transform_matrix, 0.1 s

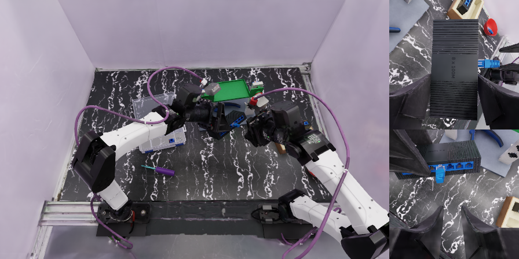R 226 -160 224, 62 47 -62, 59 -81 -2, 27. L 276 -67 197, 28 -82 -50, -61 -55 57, 67. Camera -186 13 939, 51 2 -86, 1 -100 -2
right matrix: 0.515 0.591 0.620 0.226 0.354 -0.806 0.474 -0.160 0.781 -0.025 -0.625 0.224; gripper: 0.027
left matrix: 0.742 -0.608 0.281 0.276 -0.141 -0.552 -0.822 -0.067 0.655 0.570 -0.495 0.197; gripper: 0.067

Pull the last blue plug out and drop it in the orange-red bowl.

right matrix: 0.430 0.658 0.618 0.225 0.386 -0.753 0.533 -0.149 0.816 0.009 -0.578 0.240; gripper: 0.026
left matrix: 0.741 -0.609 0.282 0.276 -0.141 -0.551 -0.822 -0.067 0.656 0.570 -0.494 0.197; gripper: 0.050
